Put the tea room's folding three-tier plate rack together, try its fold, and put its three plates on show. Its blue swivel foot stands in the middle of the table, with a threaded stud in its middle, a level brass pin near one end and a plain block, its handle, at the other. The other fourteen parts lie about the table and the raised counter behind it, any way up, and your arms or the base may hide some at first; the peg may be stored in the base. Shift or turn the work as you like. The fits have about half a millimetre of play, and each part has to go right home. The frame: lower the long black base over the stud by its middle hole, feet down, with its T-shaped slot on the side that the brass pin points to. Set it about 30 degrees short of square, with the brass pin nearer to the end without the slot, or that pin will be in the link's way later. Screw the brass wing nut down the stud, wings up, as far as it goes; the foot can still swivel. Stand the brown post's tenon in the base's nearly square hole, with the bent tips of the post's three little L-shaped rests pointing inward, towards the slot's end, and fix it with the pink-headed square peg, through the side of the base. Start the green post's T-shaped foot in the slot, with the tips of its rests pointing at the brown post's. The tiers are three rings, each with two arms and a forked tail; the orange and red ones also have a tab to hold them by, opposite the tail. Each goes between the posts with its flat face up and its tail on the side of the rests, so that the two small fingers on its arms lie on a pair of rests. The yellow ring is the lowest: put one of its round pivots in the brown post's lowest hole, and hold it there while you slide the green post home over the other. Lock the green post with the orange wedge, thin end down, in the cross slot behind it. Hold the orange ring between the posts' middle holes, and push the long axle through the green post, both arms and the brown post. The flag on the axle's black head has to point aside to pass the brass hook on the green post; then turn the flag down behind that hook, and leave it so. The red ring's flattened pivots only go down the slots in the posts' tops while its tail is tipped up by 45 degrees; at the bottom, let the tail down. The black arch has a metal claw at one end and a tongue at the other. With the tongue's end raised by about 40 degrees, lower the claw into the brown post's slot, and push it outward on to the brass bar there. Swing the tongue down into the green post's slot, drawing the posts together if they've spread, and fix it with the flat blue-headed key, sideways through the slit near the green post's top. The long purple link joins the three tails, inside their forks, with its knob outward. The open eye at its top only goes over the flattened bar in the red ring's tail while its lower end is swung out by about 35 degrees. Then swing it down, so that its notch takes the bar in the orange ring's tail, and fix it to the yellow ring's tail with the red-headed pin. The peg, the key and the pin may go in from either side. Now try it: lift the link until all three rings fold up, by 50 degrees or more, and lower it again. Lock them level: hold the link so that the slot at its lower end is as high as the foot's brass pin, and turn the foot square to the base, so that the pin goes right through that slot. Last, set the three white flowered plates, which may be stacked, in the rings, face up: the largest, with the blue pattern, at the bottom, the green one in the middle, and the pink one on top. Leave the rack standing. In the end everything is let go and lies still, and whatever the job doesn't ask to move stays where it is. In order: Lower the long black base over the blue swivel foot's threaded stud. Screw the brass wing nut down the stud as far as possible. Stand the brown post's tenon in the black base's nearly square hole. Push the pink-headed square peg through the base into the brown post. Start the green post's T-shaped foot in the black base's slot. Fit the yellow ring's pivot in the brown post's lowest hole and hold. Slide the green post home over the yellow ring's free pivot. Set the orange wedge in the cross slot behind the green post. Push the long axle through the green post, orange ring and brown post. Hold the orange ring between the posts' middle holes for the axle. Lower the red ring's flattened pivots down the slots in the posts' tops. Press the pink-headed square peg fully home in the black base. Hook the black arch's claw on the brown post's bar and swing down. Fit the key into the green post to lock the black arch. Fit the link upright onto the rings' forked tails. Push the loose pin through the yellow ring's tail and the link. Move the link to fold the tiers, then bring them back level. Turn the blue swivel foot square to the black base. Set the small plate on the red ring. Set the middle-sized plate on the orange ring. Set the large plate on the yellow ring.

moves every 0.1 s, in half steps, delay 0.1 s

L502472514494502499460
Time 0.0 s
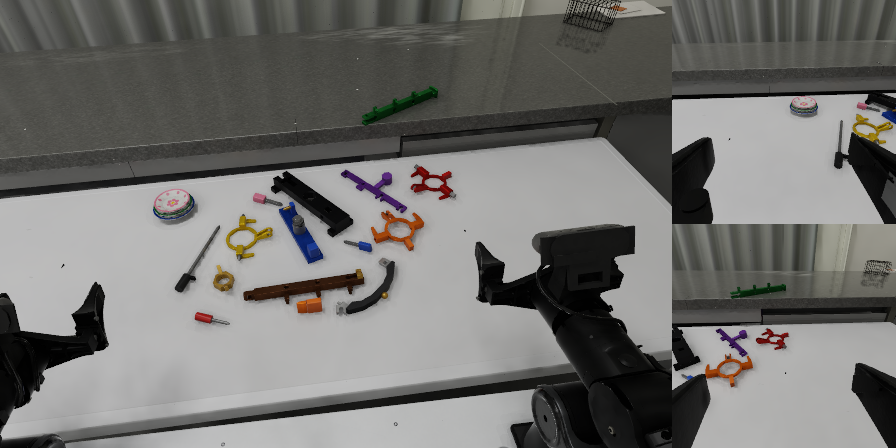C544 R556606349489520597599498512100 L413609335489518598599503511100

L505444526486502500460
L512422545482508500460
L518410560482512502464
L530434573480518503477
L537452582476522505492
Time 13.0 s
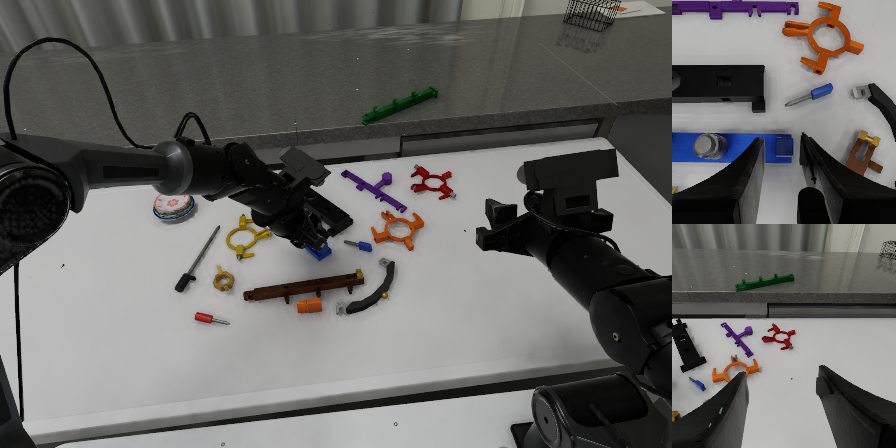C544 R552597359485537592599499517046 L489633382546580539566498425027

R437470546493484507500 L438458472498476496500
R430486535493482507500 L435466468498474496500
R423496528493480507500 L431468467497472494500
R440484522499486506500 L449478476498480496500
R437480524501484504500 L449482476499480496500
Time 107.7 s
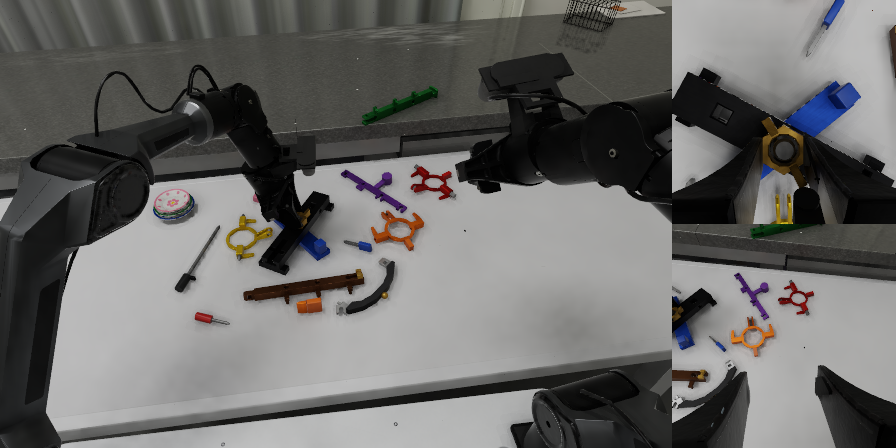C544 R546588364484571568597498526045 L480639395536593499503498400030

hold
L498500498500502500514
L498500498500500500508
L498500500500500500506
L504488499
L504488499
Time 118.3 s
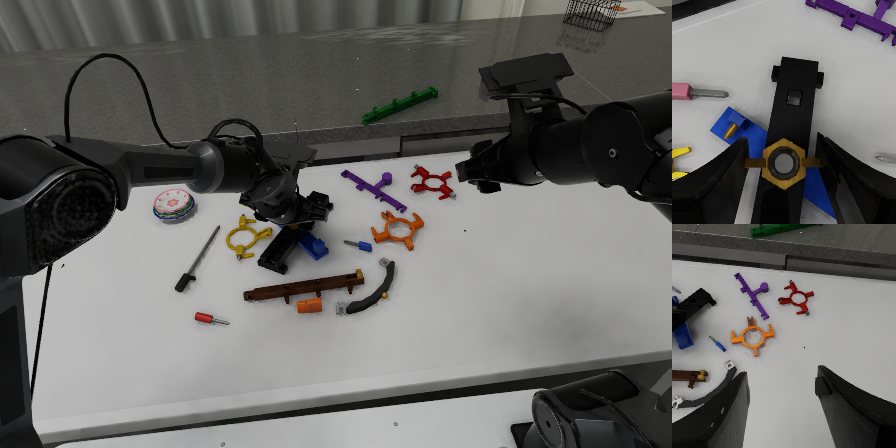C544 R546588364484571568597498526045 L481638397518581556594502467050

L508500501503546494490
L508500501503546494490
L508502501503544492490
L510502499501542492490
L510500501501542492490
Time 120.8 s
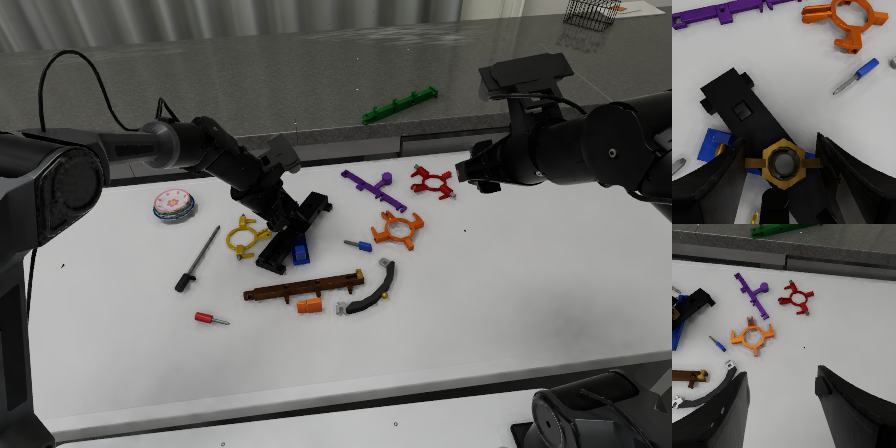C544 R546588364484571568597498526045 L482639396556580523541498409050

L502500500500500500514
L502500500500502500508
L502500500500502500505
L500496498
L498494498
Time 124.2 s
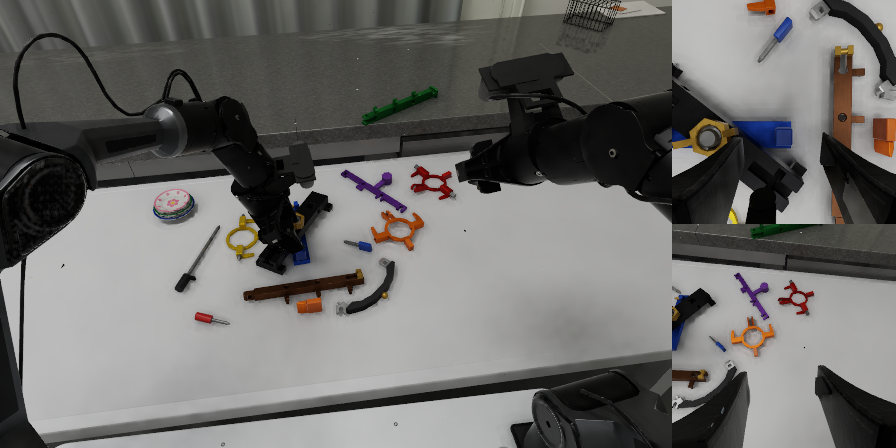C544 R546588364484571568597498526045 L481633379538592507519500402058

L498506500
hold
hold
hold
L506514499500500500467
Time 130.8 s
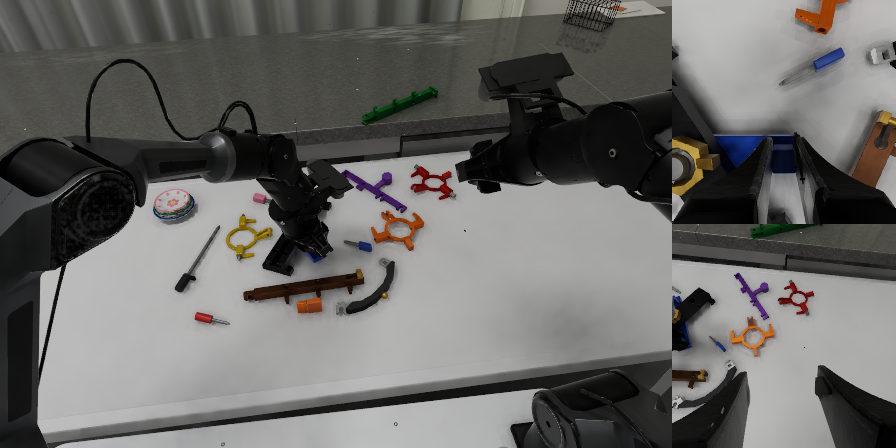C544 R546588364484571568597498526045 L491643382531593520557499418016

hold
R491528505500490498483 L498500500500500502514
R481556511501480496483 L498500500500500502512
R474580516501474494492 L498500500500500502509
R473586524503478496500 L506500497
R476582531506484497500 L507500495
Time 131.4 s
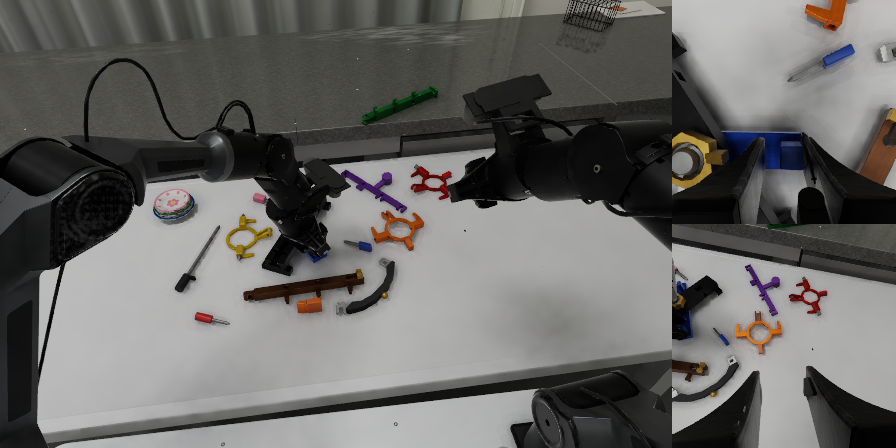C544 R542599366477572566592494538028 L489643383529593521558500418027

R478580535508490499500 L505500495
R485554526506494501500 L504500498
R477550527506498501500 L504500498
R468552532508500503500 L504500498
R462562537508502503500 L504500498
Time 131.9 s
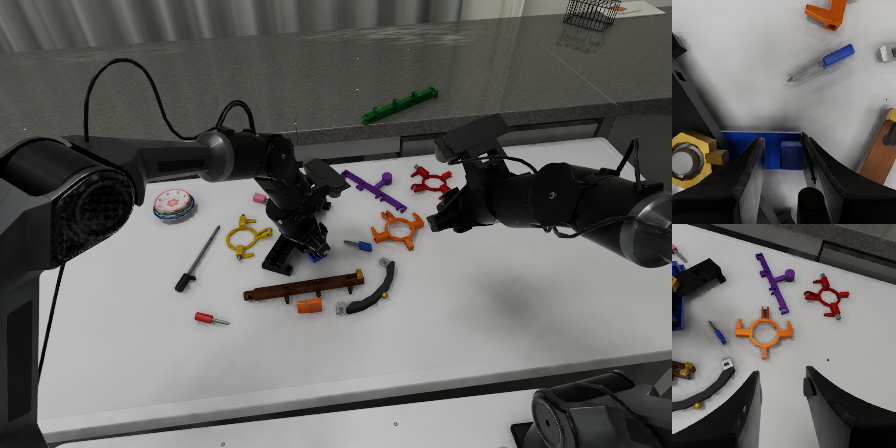C544 R537613373475570567589490544028 L489643383529593521558500418027

R477542525506504503500 L504500498
R464530519509502507500 L500492498
R446528517511498509500 L496484497
R432532519511498511500 L494478497
R451522514509500509500 L494480499
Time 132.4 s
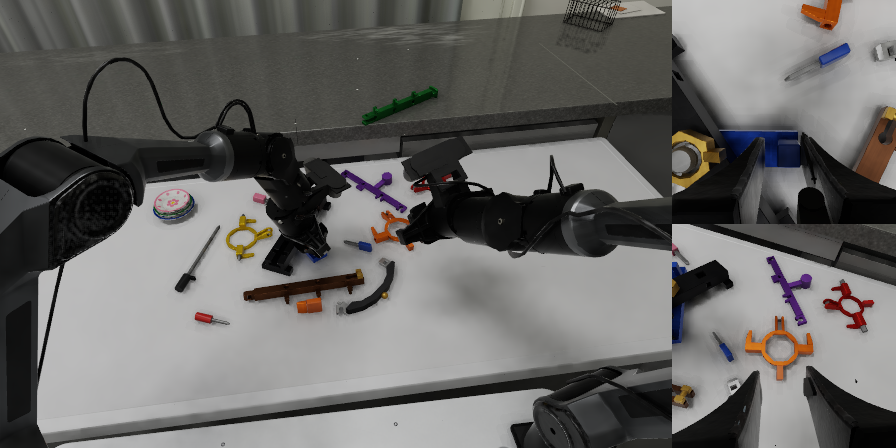C544 R529621378473566570589490545028 L489642382529593521557500418027

R448514507509498511500 L490474497
R437514498512494513500 L485466496
R425516496512492515500 L481460494
R445508495512494513500 L485470496
R444504489512492513500 L477472513498492498500
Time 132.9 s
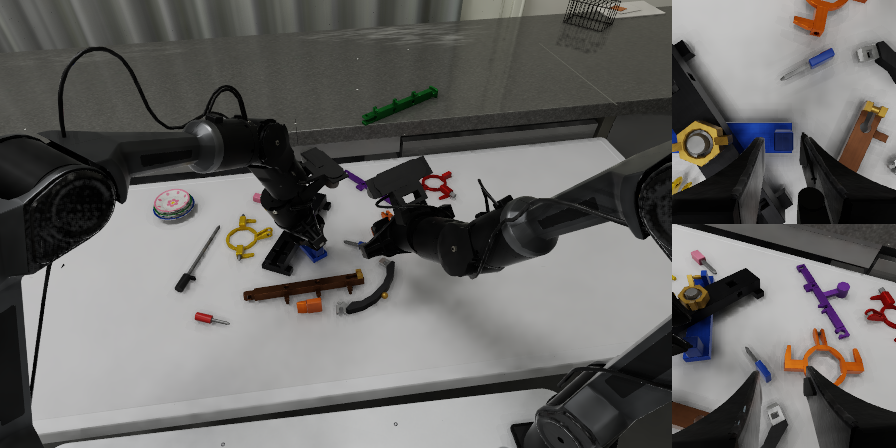C544 R515628380467562571588493547028 L489636381530593521556500417027

R435502484512488515500 L469470528498486498500
R431504479512486517500 L464466537500484498500
R443498481512488515500 L468470532500486498500
R452496488512490513500 L472484530500486498500
R461494495509492511500 L475494527500488498500
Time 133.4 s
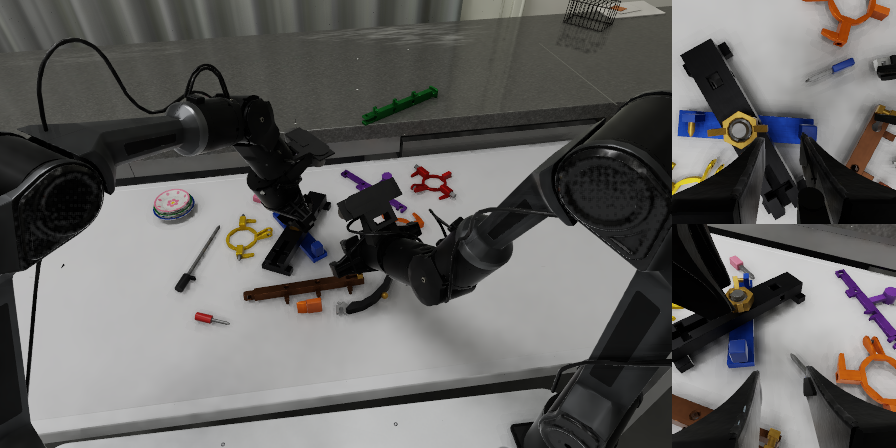C544 R503634377458556571585497553028 L483630386529593523563499422027

R464490499509494511500 L477500527500488498500
R466482502509494511500 L479506523500490498500
R468476504510494513500 L482510520498490498500
R472474506509496511500 L484510518498492498500
R474474503509496511500 L486510518498492498500
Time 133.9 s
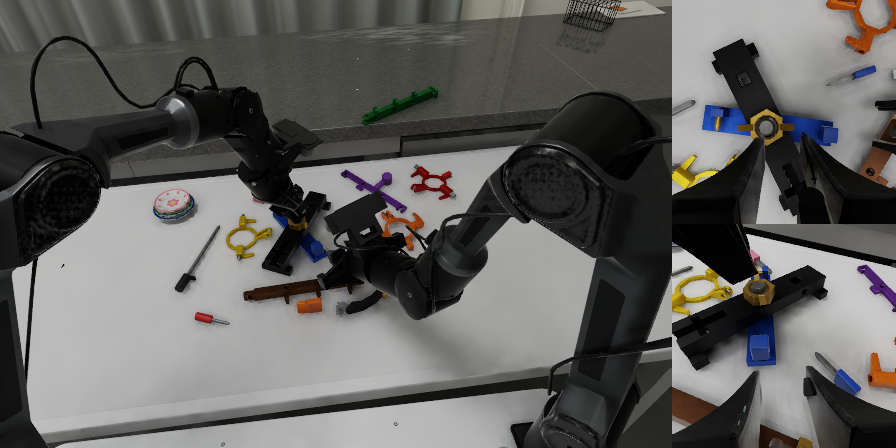C544 R498638376455555570583498555028 L480629390529592525567499426027

R474472503509496511500 L488508518500492498500
R476472505509496511500 L488508516500492498500
R478468505509496511500 L490506515500494498500
R484466504509496511500 L494506513
R488462504509498511500 L495506511
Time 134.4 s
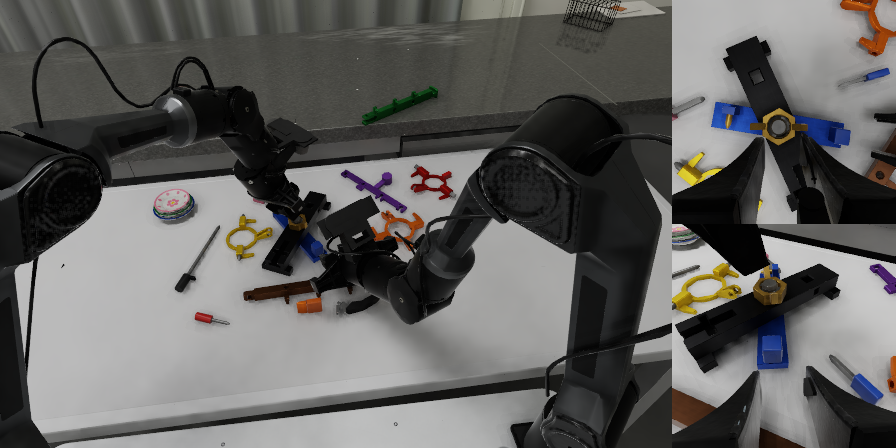C544 R495640377453554570582499557028 L478630392528592526569499428027

R490462503509498509500 L497506508
R492462503507498509500 L497506508
R492464503507498509500 L497504508
R492466503507500507500 L499504508
R494472503507500505500 L501500506
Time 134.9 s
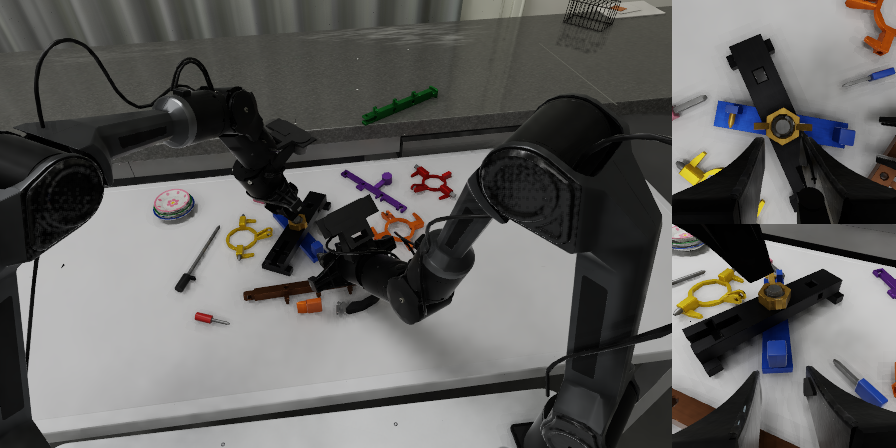C544 R494638377451552570582500558028 L478631392528593526570499429027

R498482502 L502500504
R500492502
R502498502
R502500502
hold
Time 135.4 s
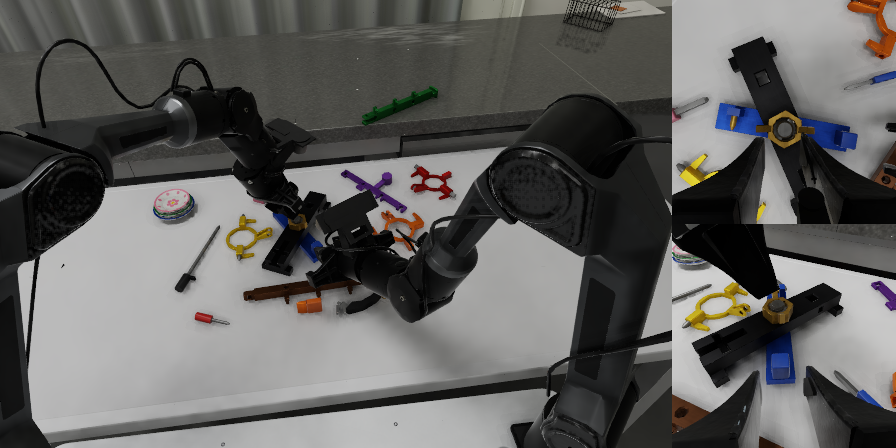C544 R493635377450550571582500558028 L478631393528592526570499429027

hold
hold
hold
L504514503500502502537
L509524507500504502537
L513530506500504502522
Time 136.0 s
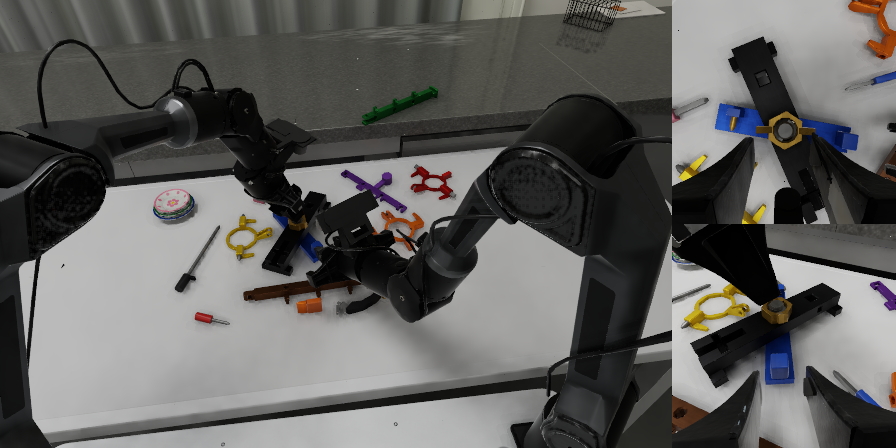C544 R493635377450550571582500558028 L478632393528592526570499429051

L511526507
L511518505500504502500
L512514502
L514512502
L514512502502506502500
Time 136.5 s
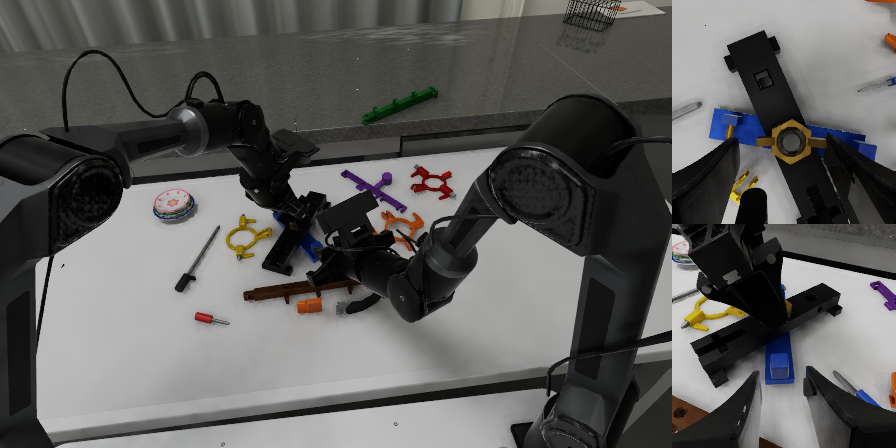C544 R493635377450550571582500558028 L479637395527593525570499429063

L512512502502506502500
L510508501
L508504499
L508498497
L508496497
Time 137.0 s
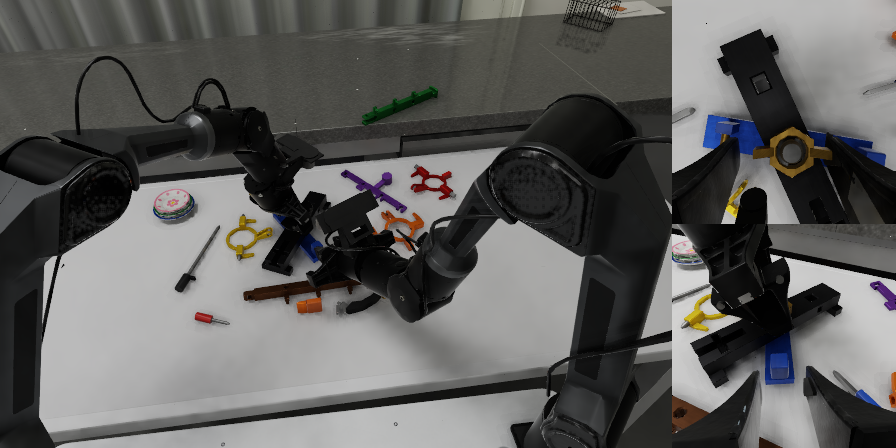C544 R493635377450550571582500558028 L480640396527593525569499428063

L508496497
L508496497
L506496497
L502498498
hold
hold
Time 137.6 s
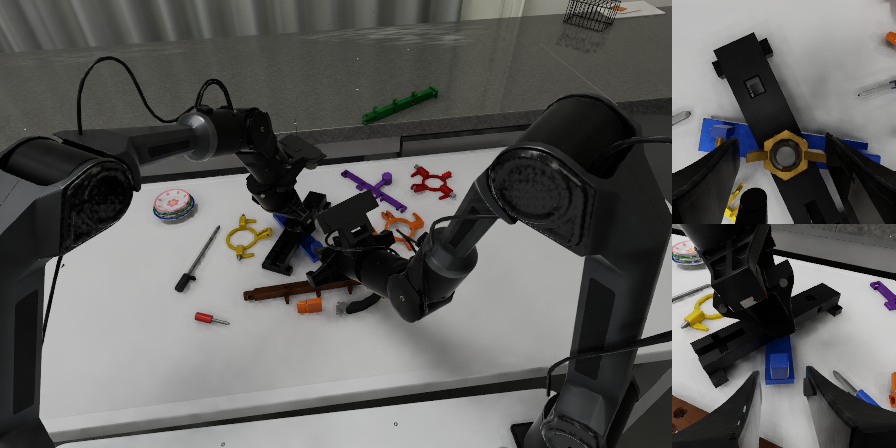C544 R493635377450550571582500558028 L481640395527593525568500427063

L500498500500500502460
L500498500500500500460
L498498500500500500460
L498498500500498500460
L498498500500498500460
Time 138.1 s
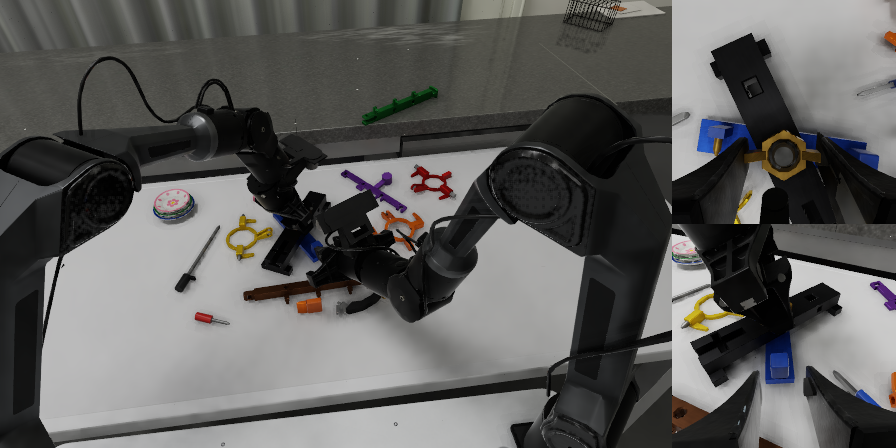C544 R493635377450550571582500558028 L481640395527593525568500427050

hold
hold
hold
hold
R493510511
R486518520
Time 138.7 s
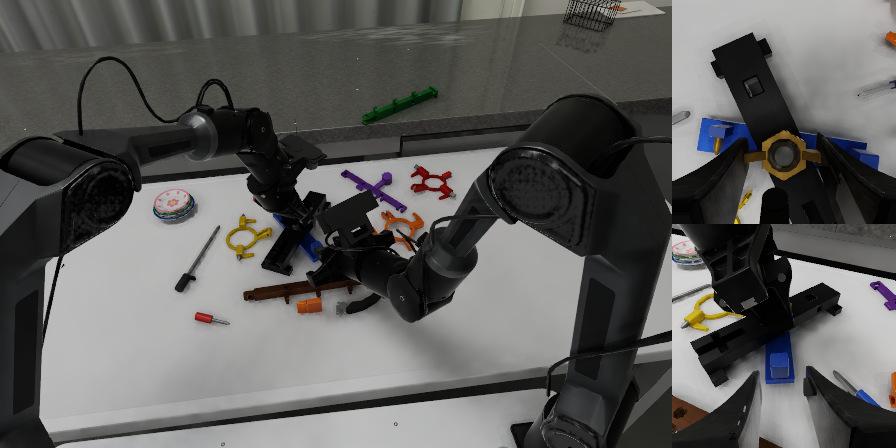C544 R493635377450549571582500558028 L481640395527593525568500427050

R485522524498502500500
R488526520
R492522517
R494520515498502498500
R494518515
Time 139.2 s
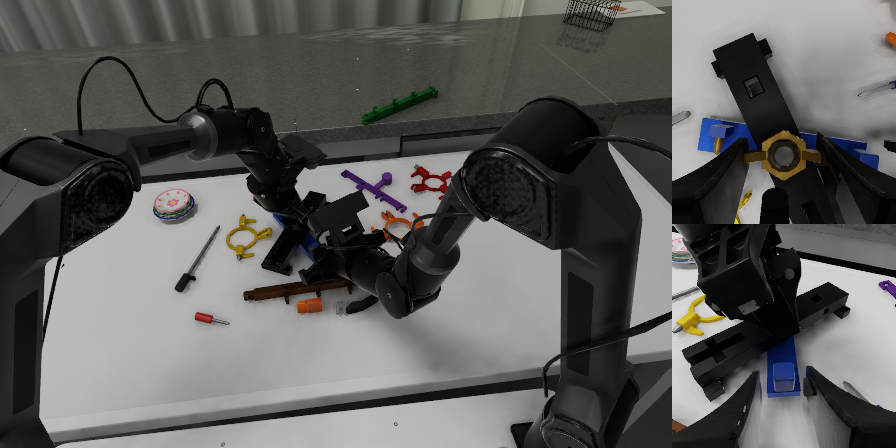C544 R490639381450550571582500557028 L481640395527593525568500427050

R494518515
R496518515
R498516512
R501510510
R503506506
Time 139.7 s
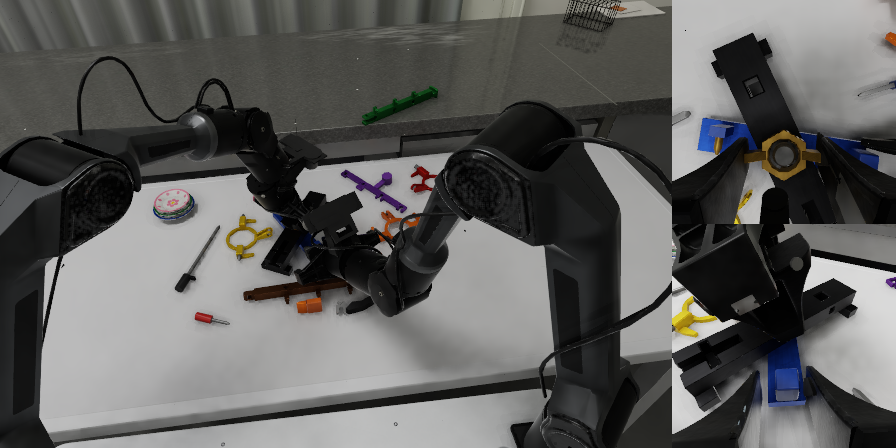C544 R488641382451550571582500557028 L481640395527593525568500427050

R503504506
R502504504
R502504504
R502502504
hold
hold
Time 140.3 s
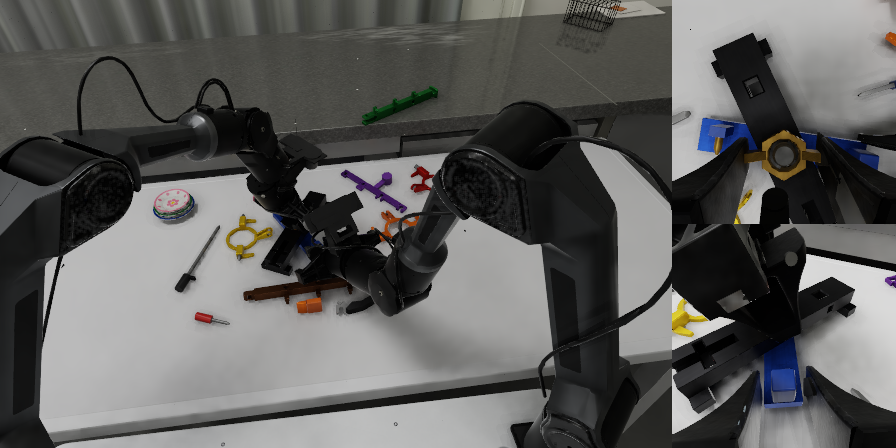C544 R489642383451550571582500557028 L481640395527593525568500427050

hold
R500500500500500500472
R500500500500500500472
R500500500500502500485
R500500500500502500485
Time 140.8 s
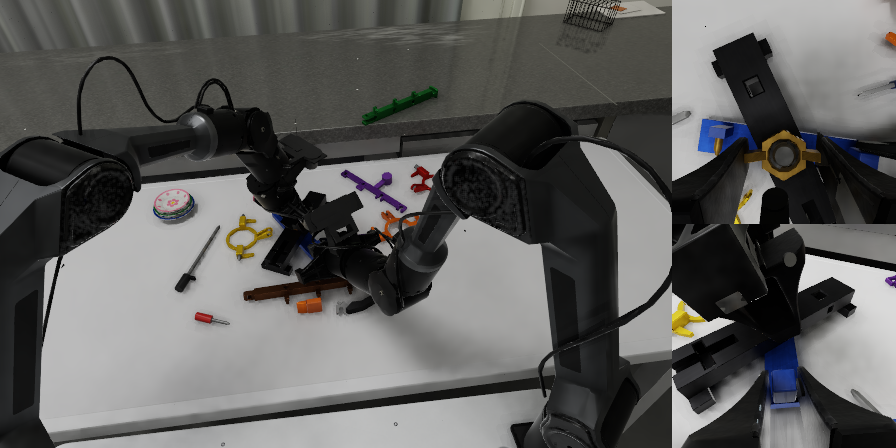C544 R489642383451550571582500557016 L481640395527593525568500427050

R500500500500500500485
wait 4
L498502500500508500490
L498502500500516498490
L498504500500524498490
L498504500498526496490
L500504498498526498490
L500504498498526498490
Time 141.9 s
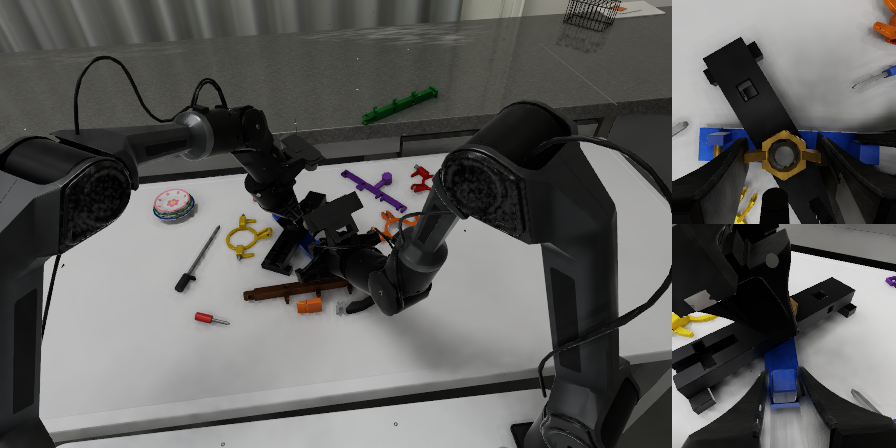C544 R489642383451550571582500557016 L481640395531592522559500419050

L500504498498526498490
L500504498496526499490
L500504498496516499490
L500504498496508499490
hold
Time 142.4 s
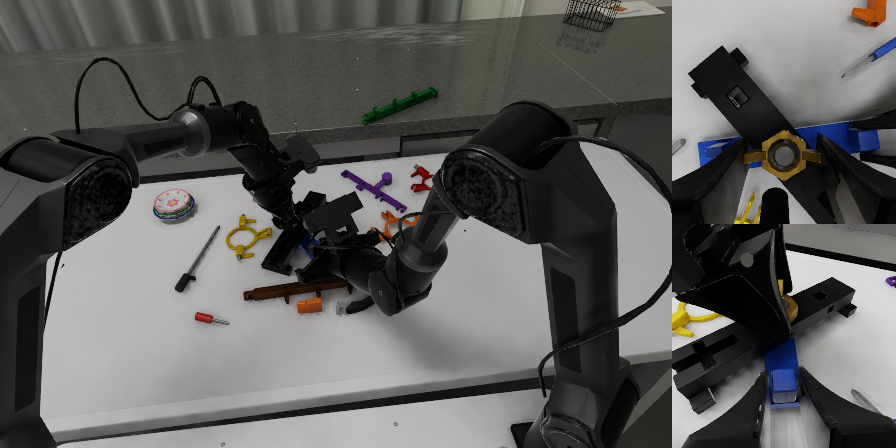C544 R489642383451550571582500557016 L481640395534592518545500411050

hold
hold
hold
hold
hold
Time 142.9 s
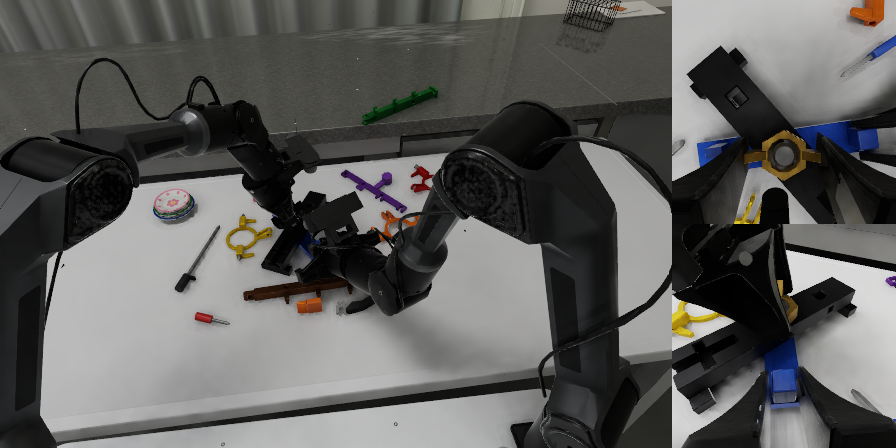C544 R489642383451550571582500557016 L481640395535592517545499411050

hold
hold
hold
L500502500500508502490
L500502498500516502490
L500502498500522502490
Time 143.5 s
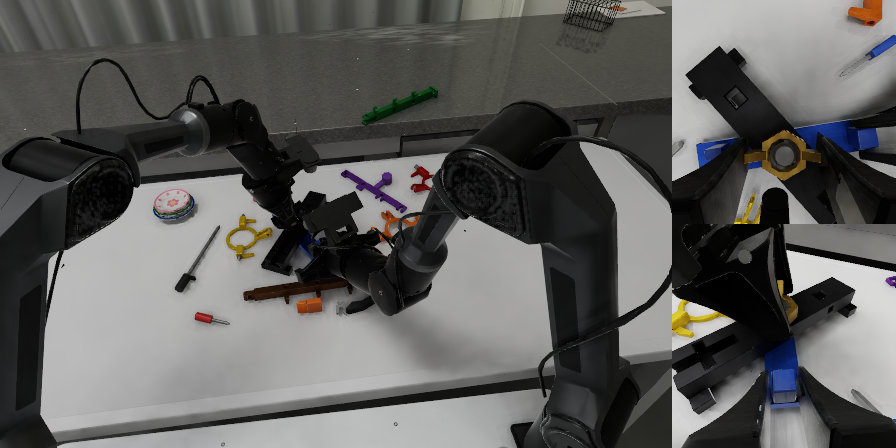C544 R489642383451550571582500557016 L481640395535592515542499409050

L500500498500524502490
L500500498500516502490
L500500498500508500490
hold
hold
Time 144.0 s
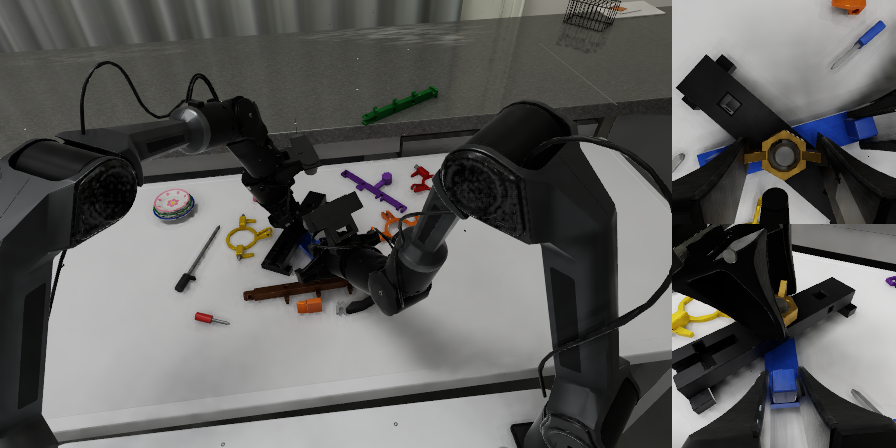C544 R489642383451550571582500557016 L481640395536592511532499405050

hold
hold
R500500500500500500514 L500500500498500500514
R500500500500500500512 L500500500498500500508
R500500500500500500509 L500500498500500500505
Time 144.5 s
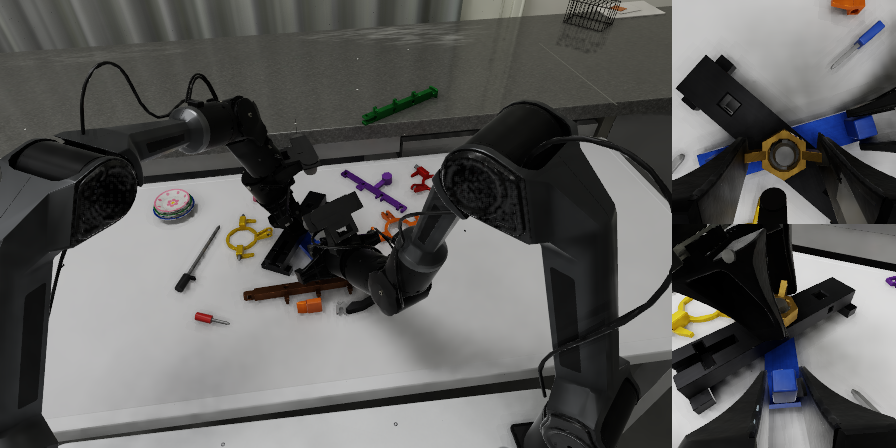C544 R489642383451550571582500557022 L481640395537592511532499405055

L501504496
L503504496
L503504496
L504502498
hold
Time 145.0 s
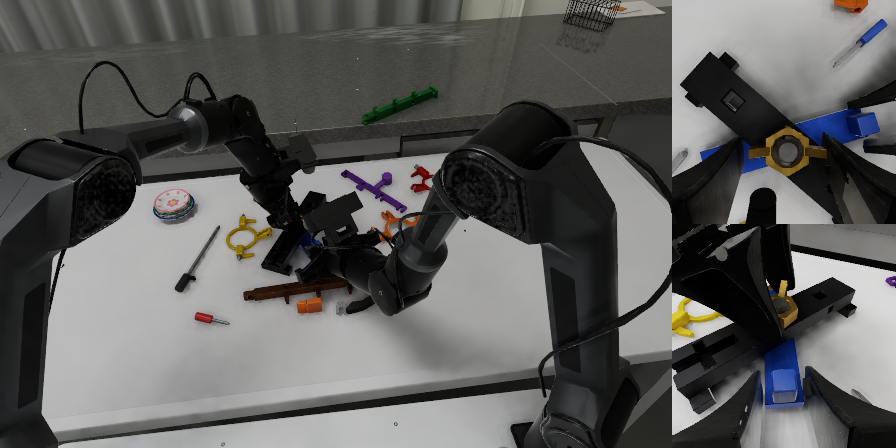C544 R489642383451550571582500557027 L480640395536593511532498405057

hold
R505494489
R511486478
R524474465
R534462453498502500500
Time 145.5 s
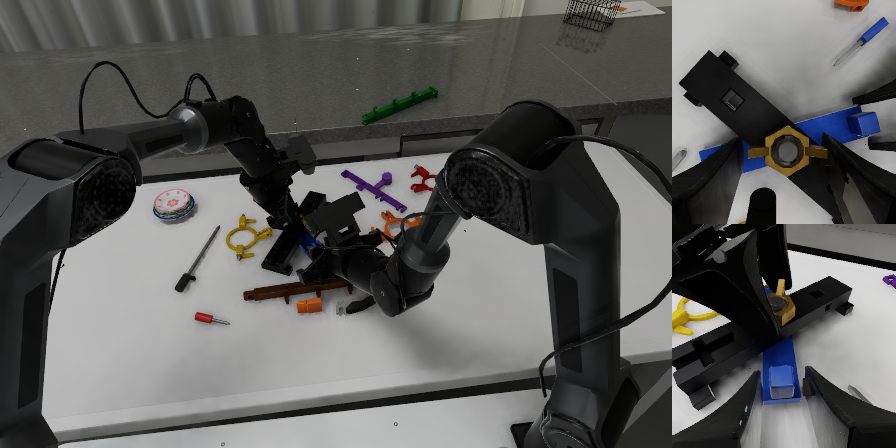C544 R491640381451550571583500556027 L480640395536593511533499405057

R544450466493506505500
R552444483485510508500
R550452496481510509500
R554456499479510507500
R556458497479510507500
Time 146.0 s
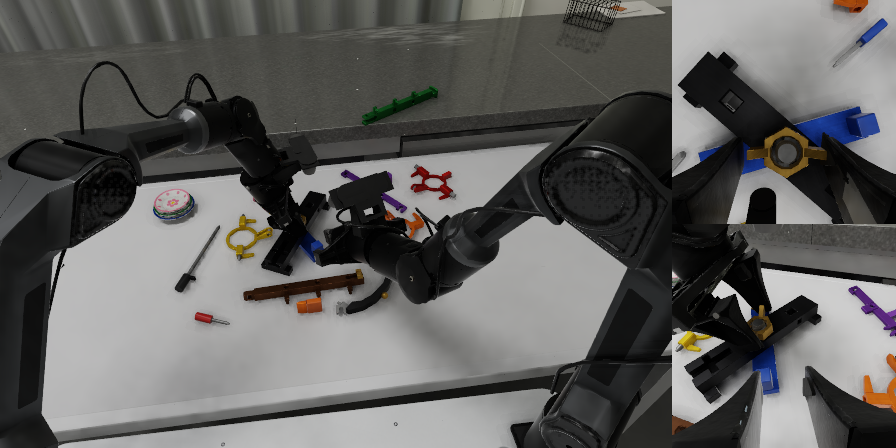C544 R499628379453550572586508550027 L480640395536592511532499405057

R558456495480508505500
R558454493482508500500 L496490499
R558454493483506496500 L492480497
R554452495485504494500 L490474497
R557452491487504490500 L489466489496502501500
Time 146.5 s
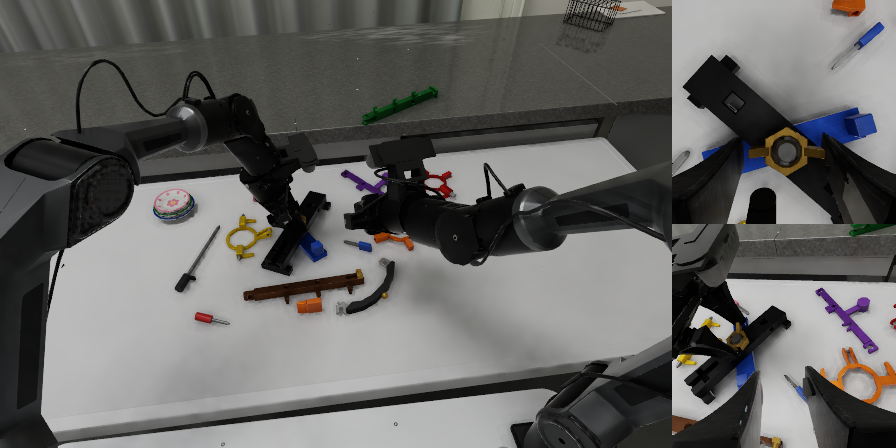C544 R511615379456555571589517542027 L480638395537592512532500405057

R559454486486504488500 L489462479494502499500
R558460484488504485500 L491458477494502499500
R560464480488504483500 L513470464489506495500
R561468476488504481500 L536488449485508490500
R563470474488506481500 L553500439480510488500
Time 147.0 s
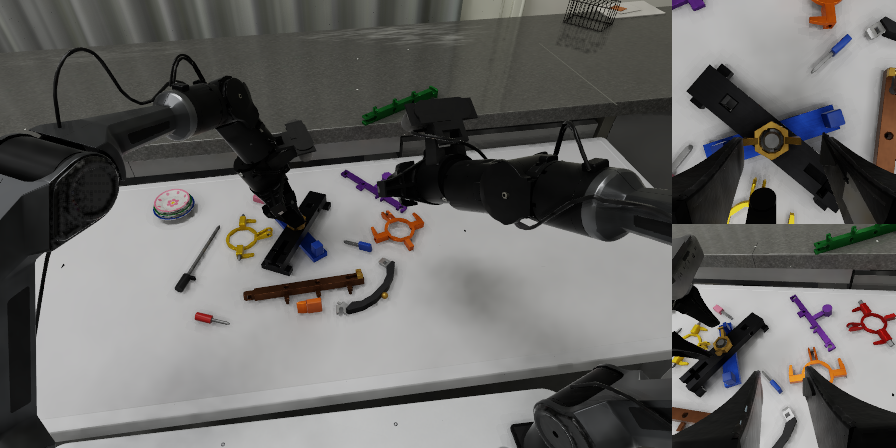C544 R524601377463561570592514537027 L481631391539592509530496405057

R544486480490504485500 L544504448485508490500
R544490478490504485500 L547506443483510490500
R551488473488506483500 L551506439480510488500
R554484469488508483500 L556508432480512488500
R545492474488506485500 L545508442483510490500
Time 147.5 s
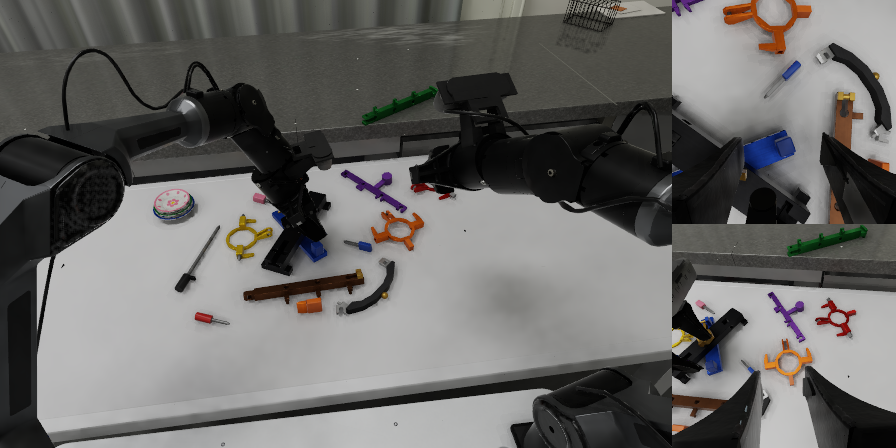C544 R534593371471565570594507532027 L492631381547589499524487404057

R539498477488506485500 L536512451485508492500
R534502480486504488500 L529516458485506494500
R532504480486504488500 L525518462487506494500
R526506483489504489500 L524518465487506494500
R522510485489504489500 L520518469487504496500
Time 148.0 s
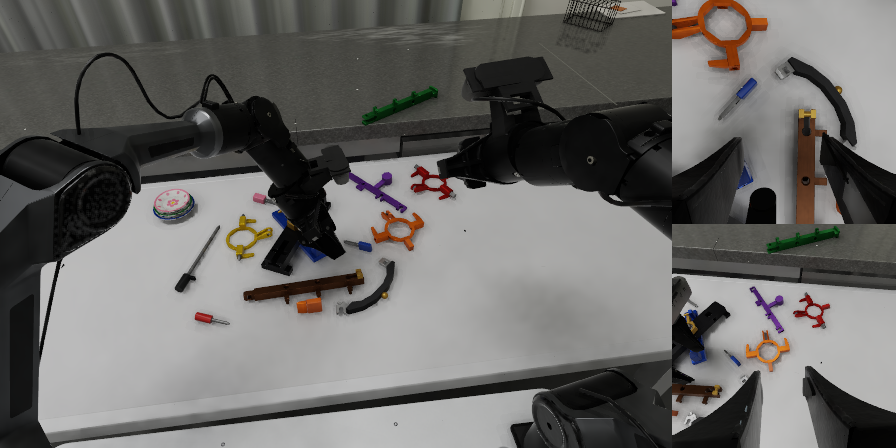C544 R541589367477567570596502529027 L498633374550587492519481404057

R519512489489504491500 L517518474489504495500
R517512492487504492500 L515520478489502495500
R517514492487504494500 L515520478490502497500
R517514492487504494500 L515520478490502497500
R515514492489502493500 L513520478490502497500
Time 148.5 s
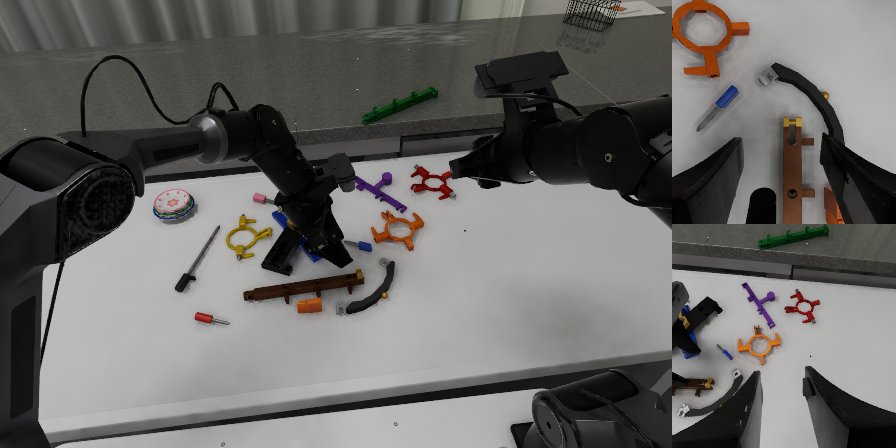C544 R544587365481568570596500527027 L500634371551585490516478404057

R508516497489500495500 L510518481490502497500
R504518499489500495500 L506514485490502499500
R500520502487500496500 L504512487490500499500
R500520500488500498500 L502512488492500499500
R498520500488500498500 L503510490492500499500
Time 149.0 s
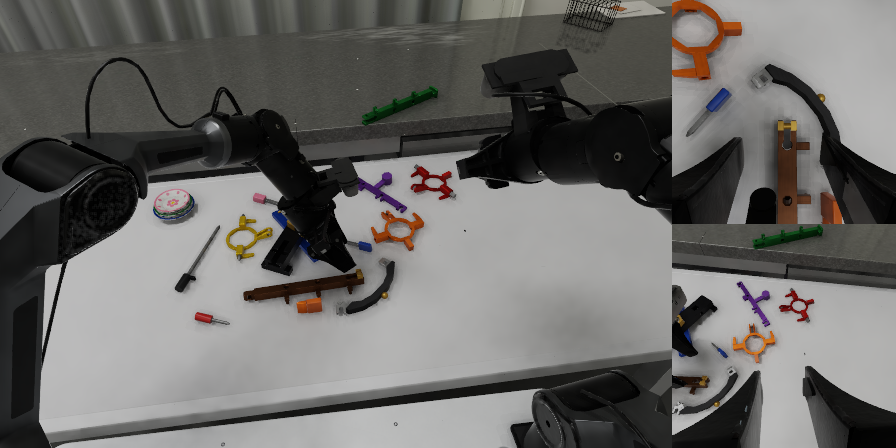C544 R546587364482569571596498526027 L501635370552585488516477404057

R498522502488500498500 L505510489492500499500
R500518502490500497500 L503508490492500499500
R498514502494500499500 L501506494
R498510502 L501502496
R500508502
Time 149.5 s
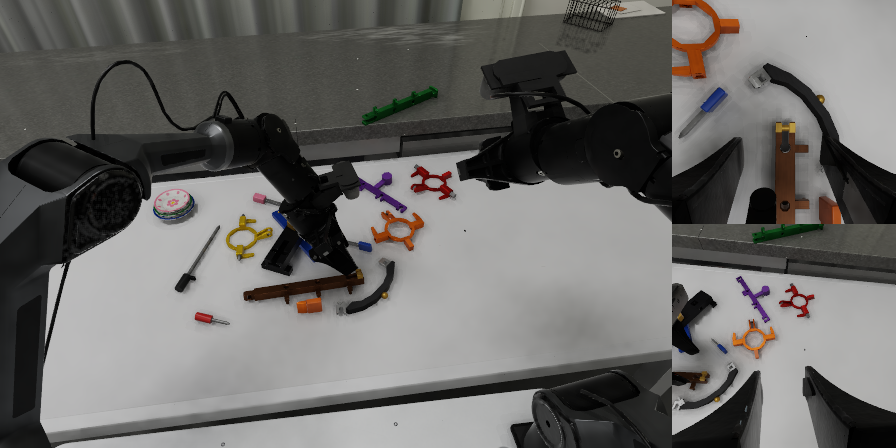C544 R546588363483570569596498526027 L502637370553584487516475405057

R500504502
hold
hold
hold
hold
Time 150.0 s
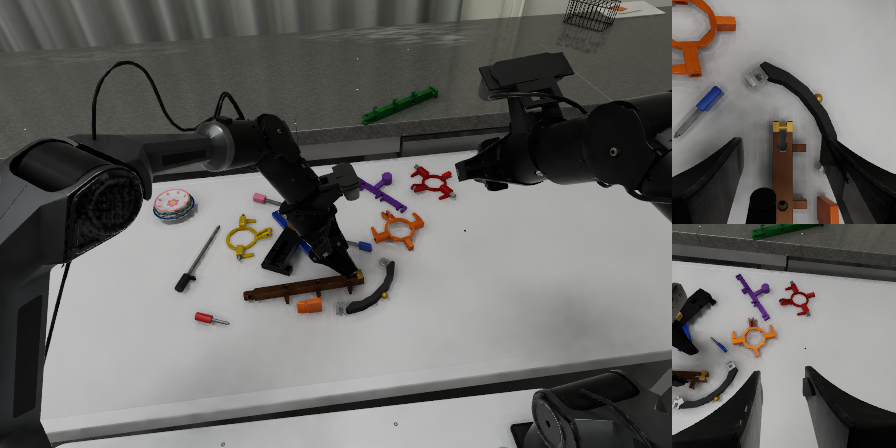C544 R546588364483571568596498526027 L502637369552584486516474405057

hold
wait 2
L506512499500500500475
L512524496500500500475
L518528496500500500488
L518528498
